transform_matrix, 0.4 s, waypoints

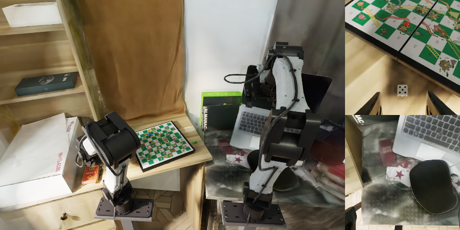R 272 -274 298, 44 0 -90, -1 -100 0, 98. L 218 283 49, 69 -38 -61, -46 -89 2, 43. Camera -407 3 714, 82 7 -57, 7 -100 -3
right matrix: 0.897 -0.013 0.442 0.272 -0.013 -1.000 -0.003 -0.274 0.442 -0.003 -0.897 0.298; gripper: 0.098
left matrix: 0.550 -0.464 0.695 0.218 -0.272 -0.886 -0.377 0.283 0.790 0.018 -0.613 0.049; gripper: 0.043

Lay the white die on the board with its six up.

right matrix: 0.896 -0.013 0.443 0.272 -0.013 -1.000 -0.003 -0.274 0.443 -0.003 -0.896 0.299
left matrix: 0.541 -0.463 0.702 0.229 -0.260 -0.886 -0.384 0.279 0.800 0.025 -0.600 0.017; gripper: 0.044
